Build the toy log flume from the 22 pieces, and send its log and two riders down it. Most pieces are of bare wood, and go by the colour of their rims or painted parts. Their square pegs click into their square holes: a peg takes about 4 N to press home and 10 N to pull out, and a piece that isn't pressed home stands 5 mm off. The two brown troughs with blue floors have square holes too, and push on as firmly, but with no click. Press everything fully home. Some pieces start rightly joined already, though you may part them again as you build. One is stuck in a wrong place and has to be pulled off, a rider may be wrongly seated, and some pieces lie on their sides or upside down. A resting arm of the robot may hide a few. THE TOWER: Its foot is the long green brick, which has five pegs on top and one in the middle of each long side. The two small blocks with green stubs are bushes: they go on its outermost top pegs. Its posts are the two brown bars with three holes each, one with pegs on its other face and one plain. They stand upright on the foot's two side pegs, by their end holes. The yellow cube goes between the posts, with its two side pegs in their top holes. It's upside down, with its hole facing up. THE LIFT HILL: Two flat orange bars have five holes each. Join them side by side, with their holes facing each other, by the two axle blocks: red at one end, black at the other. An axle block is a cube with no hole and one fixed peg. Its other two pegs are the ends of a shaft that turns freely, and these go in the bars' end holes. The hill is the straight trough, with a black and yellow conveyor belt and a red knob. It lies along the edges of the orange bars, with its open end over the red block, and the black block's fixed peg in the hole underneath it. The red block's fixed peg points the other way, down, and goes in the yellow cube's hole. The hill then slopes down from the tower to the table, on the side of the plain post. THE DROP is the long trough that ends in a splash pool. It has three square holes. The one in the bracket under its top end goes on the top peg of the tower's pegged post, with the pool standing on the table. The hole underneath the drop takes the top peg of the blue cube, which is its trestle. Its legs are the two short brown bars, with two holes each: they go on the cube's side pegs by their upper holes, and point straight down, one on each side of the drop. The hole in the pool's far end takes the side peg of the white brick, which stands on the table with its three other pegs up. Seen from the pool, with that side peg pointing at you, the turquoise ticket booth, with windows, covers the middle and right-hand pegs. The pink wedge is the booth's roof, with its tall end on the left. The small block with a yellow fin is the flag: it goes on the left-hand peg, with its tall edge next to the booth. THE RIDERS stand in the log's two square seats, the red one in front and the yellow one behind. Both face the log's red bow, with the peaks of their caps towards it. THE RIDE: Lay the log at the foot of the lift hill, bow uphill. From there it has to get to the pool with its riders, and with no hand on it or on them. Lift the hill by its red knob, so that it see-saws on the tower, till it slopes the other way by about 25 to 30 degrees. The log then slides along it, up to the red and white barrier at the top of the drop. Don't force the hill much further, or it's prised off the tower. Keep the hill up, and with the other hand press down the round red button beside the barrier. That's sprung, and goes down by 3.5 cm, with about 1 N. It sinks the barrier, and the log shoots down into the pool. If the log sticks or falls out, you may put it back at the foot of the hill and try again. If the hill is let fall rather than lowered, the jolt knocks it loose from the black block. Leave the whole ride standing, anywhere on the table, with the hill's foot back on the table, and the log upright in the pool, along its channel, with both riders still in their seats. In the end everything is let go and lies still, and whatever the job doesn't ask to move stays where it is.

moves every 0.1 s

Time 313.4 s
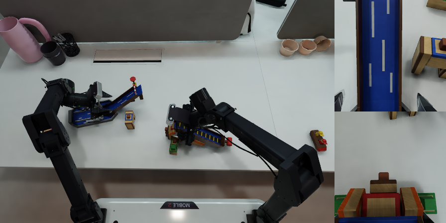C563 R502689330437577508515502599067 L430698366583553518520502402074

L502493501502499497500
L501496500
hold
hold
hold
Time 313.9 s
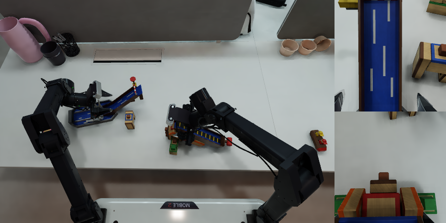C563 R502689330437577508515502599067 L431696366584551519521503402074

L502501501
L504502502
L507504503
L510505503499500499500
L511506503
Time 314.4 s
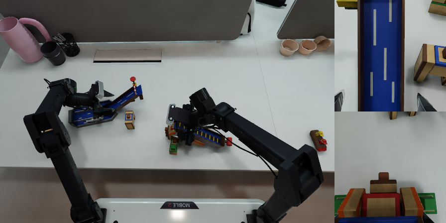C563 R502689330437577508515502599067 L433698367584551519521502402074

L511506503
L511506503
L510505503
L507503502
L506503502
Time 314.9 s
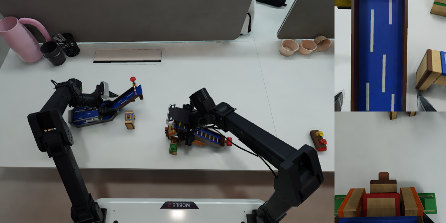C563 R502689330437577508515502599067 L437700367584551519521501402074

L506503502
L508503502
L507503502
L506502502
L504501501
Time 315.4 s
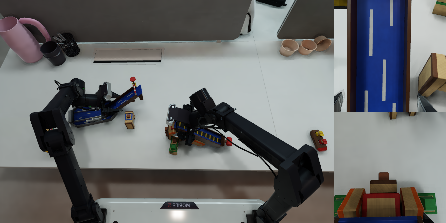C563 R502689330437577508515502599067 L440702368584551519521501402074

L503501500
L502500500500500500460
L501500500500500500460
L501499500500500500460
L501500500500500500460
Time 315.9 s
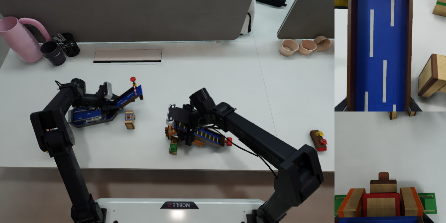C563 R502689330437577508515502599067 L440702368584551519522501402051

L501500500500500500460
L501500500500500500460
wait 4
L500496500
L500492500
L499481497
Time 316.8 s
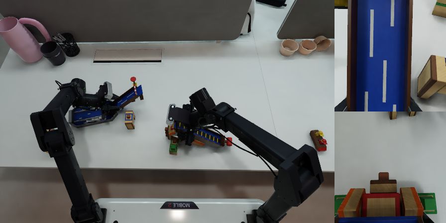C563 R502689330437577508515502599067 L440701368584551519522500402051

L498471494501502501490
L496474485501505501490
L495483476501507501490
L496493475500506501490
L497496480501505501490
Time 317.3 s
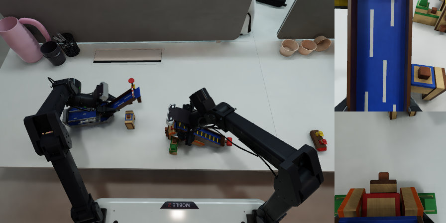C563 R502689330437577508515502599067 L440693361585551513516500401051

L498497486501505501490
L497498487501504501490
L497498487500504500490
L497498487500504500490
L498498486500504500490
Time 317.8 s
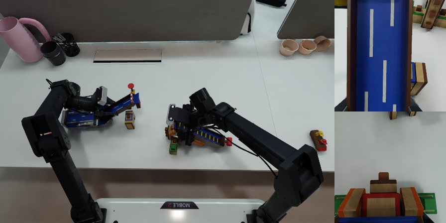C563 R502689330437577508515502599067 L439693355586551508508501400051

L498500486500504500490
L498500486501504500490
L497501487501504500490
L498504489
L498505492
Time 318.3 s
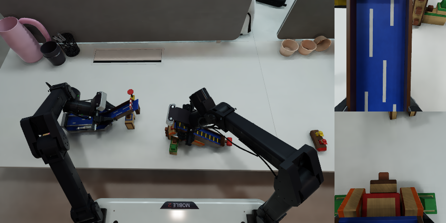C563 R502689330437577508515502599067 L439694349586550504504502400051

L498505495
L498505498
L498506499
L498506499
L498505499
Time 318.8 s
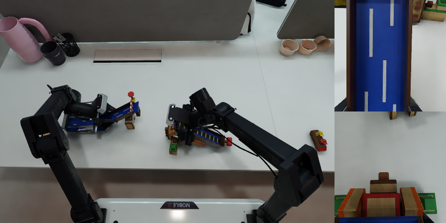C563 R502689330437577508515502599067 L439696349586551504503503400051

L498505499
L498504499
L498503499
L498503499
L498503499
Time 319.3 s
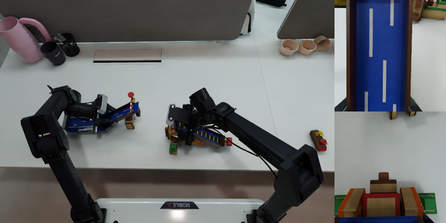C563 R502689330437577508515502599067 L439697349586551504503503400051

L499502499
hold
hold
hold
hold
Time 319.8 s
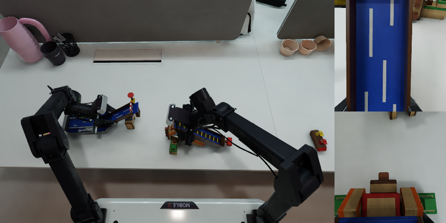C563 R502689330437577508515502599067 L439697349586551504503502400051

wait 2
L499501500
L499502500501500502490
L499504499
L499505499
L499503500
L499503501
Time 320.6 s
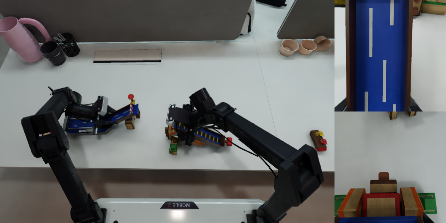C563 R502689330437577508515502599067 L438699348585552504503503400051

L499504501
L500505500
L500505500
L500504500
L500503500
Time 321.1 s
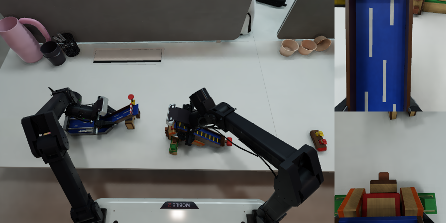C563 R502689330437577508515502599067 L438700348585552505503504400051

L500503500
L500503500
L500503500
L500503500
L499503499
L499502499
L499502499
L499502499
L499502499
L499502499
L499502499
L498507499499501503490
L498510499498501503490
L497513498498501504490
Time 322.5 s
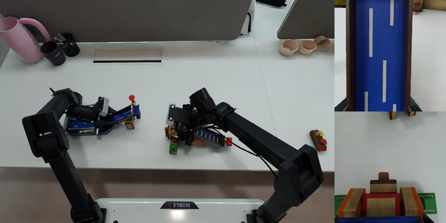C563 R502689330437577508515502599067 L438702349585553504503503400051

L497514497499502504490
L493523494498504508490
L489532491496505512490
L489534491496506513490
L489533491497506513490
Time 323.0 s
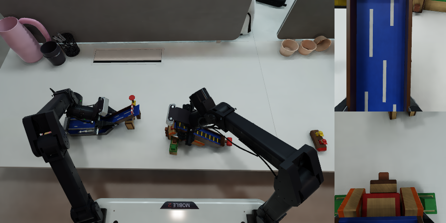C563 R502689330437577508515502599067 L438702349585552504504503400051

L488533491497506513490
L488533491497506513490
L488532491497506514490
L492523494498505511490
L495515496500503508490
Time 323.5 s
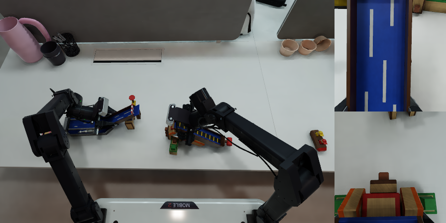C563 R502689330437577508515502599067 L438702349586551504504502400051

L497506498500502504490
L500498501501500501490
hold
hold
hold
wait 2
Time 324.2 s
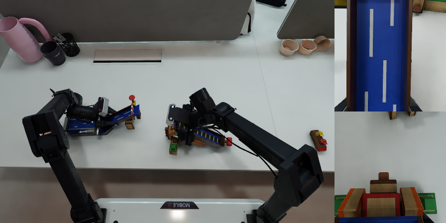C563 R502689330437577508515502599067 L438702348585552505504502400051

hold
hold
hold
hold
L504498498500501500490
L508497496499501499490
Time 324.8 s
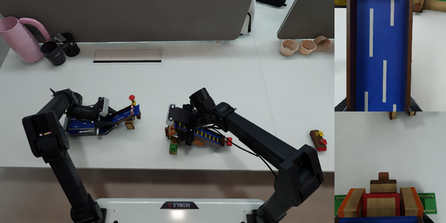C563 R502689330437577508515502599067 L438702348585553505504503400051

L517493493499503499490
L526490489499506499490
L532487486498507498490
L530484487499505496490
L523483491499502495490
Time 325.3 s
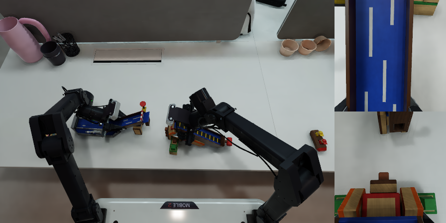C563 R502689330437577508515502599067 L449701343583556494491502400051

L517484495500500495490
L515485497499500494490
L515485496499500494490
L515485496499500494490
L516485495499500494490
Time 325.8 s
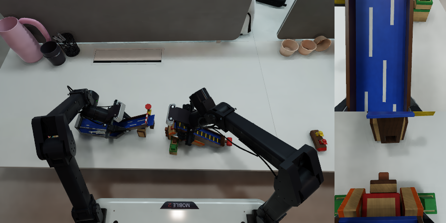C563 R502689330437577508515502599067 L454700340582557491487502401051

L516487496499500494490
L516487496499500494490
L515488496499499494490
L515489496499499494490
L514492497499499494490
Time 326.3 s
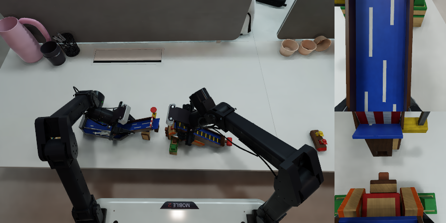C563 R502689330437577508515502599067 L459700337581557488483502401051

L513493499499498494490
L511493500499498493490
L510493501499498493490
L509493501499497493490
L509494501499497493490
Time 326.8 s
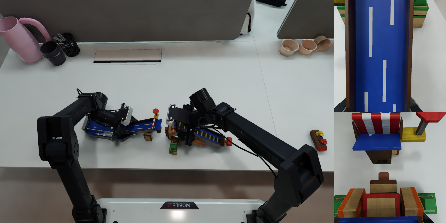C563 R502689330437577508515502599067 L461702337582556488484502401051

L508495501499498494490
L507495501500498495490
L507494501500499495490
L506494501499499495490
L506494501499499495490
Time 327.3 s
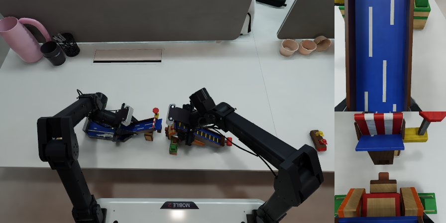C563 R502689330437577508515502599067 L462702337582556489486502401051

L505495501499499495490
L505495501499499495490
L505494501499499495490
L505495501499499496490
L504495501500499496490
L503495500500499497490
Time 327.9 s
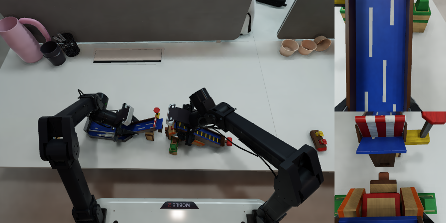C563 R502689330437577508515502599067 L463702337584554489486502401051

L501496500
L500497500
L501497500
L501497500
L500498500
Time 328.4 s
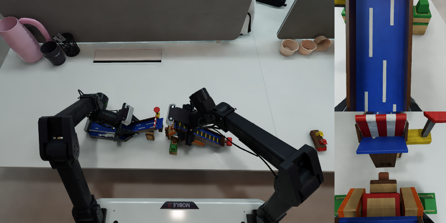C563 R502689330437577508515502599067 L463701337584553489486502401051

hold
hold
hold
hold
hold
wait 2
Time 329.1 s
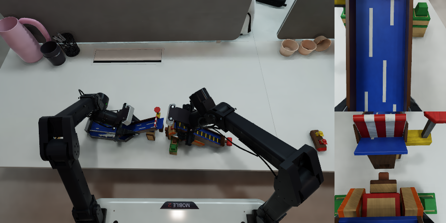C563 R502689330437577508515502599067 L464701337585552489486502401051

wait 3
L500502500
L500504500500500502490
L501505500501501503490
L503506499501501503490
L503505499
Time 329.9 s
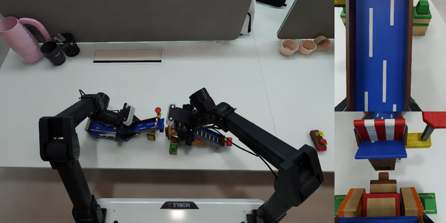C563 R502689330437577508515502599067 L464701337584553489486503401051

L504504499
L504503499
L504503499
L502503499
L501503500
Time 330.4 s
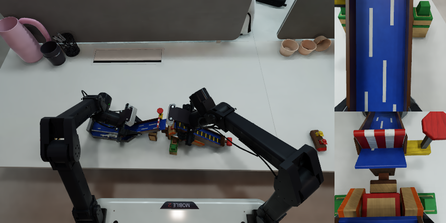C563 R502689330437577508515502599067 L466702336584553489486503401051

L501502500
L500502500
L500502500
L500502500
L500502500
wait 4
R500500499 L501501500
R499501499 L503500499500500500490
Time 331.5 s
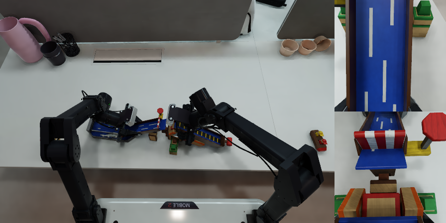C563 R502689330437577508515502599067 L466702336584554489486503401051

R499502499 L504499499499501499490
R499502499 L505499498
R498502498499499500490 L507498498
R498503498 L510498497
R497504497 L511497497499501497490
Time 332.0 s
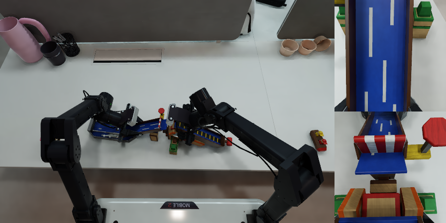C563 R502689330437577508516502599067 L468702336583555489486502401051

R496505496 L510496496499502496490
R496506496499498500490 L509495496499502495490
R495507495 L511495495499502495490
R495507495 L511495495499502495490
R495507495 L510495495499502495490
R495507495 L510495495499502495490
R495507495 L510495495499502495490
R496505496 L507496497499501496490
R498504497 L505497498500501497490
R498503498 L503498498500501497490
R499501499499499500490 L501498499500500498490
R501500499500500500490 L498499500
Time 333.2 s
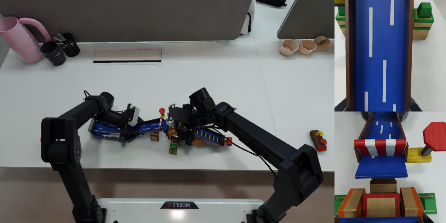C563 R502689330437577508515502599067 L468702336583555489486502401051

R501499500 L496500501500500499490
L497500501
hold
hold
hold
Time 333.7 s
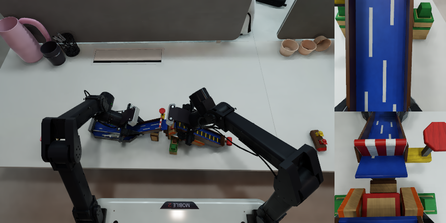C563 R502689330437577508515502599067 L468702336583555489485502401051

L500500500500500500518
L500500500500500500518
L500500500500500500516
hold
L496498501
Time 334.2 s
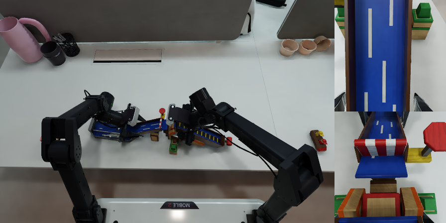C563 R502689330437577508515502599067 L468702336583554488485502401067

L491496502
L481491503499499501500
L475488503499498502500
L468489503497495504488
L465491503497493506488
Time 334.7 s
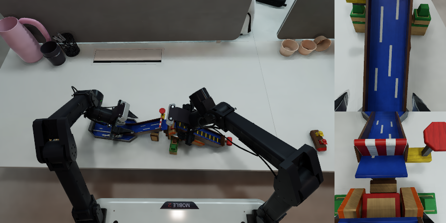C563 R502689330437578508515502599067 L458696339583555492490501400061

L463493503496490508492
L463495503496487509500
L462498502494484510500
L460500502493483511500
L460500502493482511500
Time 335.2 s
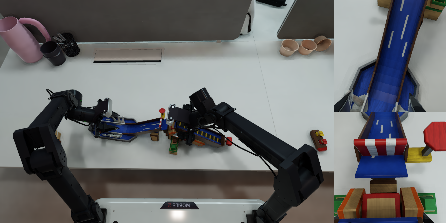C563 R502689330437578508515502599067 L440693340577564507513495401056

L460500501494481511500
L460500499494480510500
L460501499494480509500
L460500498494479509500
L460500496494479509500
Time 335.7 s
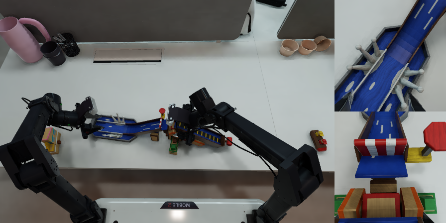C563 R502689330437578508515502599067 L422691339564573523544491410056

L460499495494479509500
L460499494494478508500
L461498493495478508500
L461498492495478507500
L461498491495478507500
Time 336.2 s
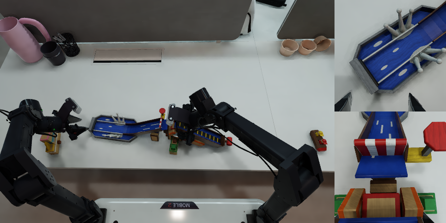C563 R502689330437578508515502599067 L405689335547580537571490430056

L461498490496477507500
L462497488496477507500
L463497488496477506500
L463497486497477506500
L463496485497477506500
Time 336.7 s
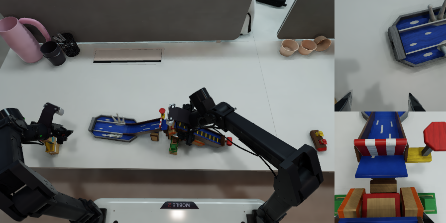C563 R502689330437578508515502599067 L390686329527585546591493459056

L463496484497477506500
L464496484498477506500
L466497482498477505500
L466497482499477505500
L472498485499481505500
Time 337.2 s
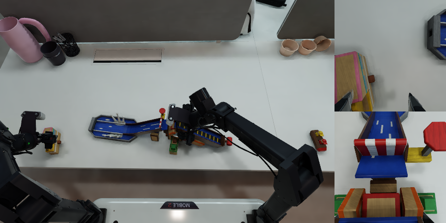C563 R502689330437578508515502599067 L376684320507586550600497491056

L477499488499484505500
L481500490499488504500
L482501491499489504500
L484503492499490504500
L485504492499490504500
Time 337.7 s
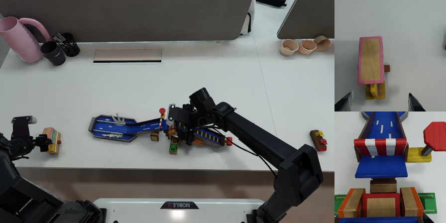C563 R502689330437578508515502599067 L371685316498587550600499506056

L487508495499493504500
L490510498499495503500
L492512500499497503500
L492513502499498503500
L492513503499498503500
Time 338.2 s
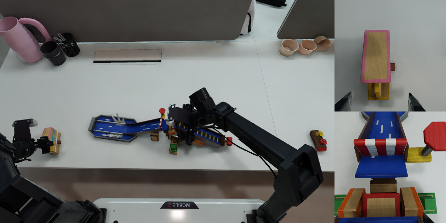C563 R502689330437578508515502599067 L370689315495587549600500510056

L493510504500498503500
L493508503499498503500
L493507503499498503500
L493508503499498503500
L493508503499498502500
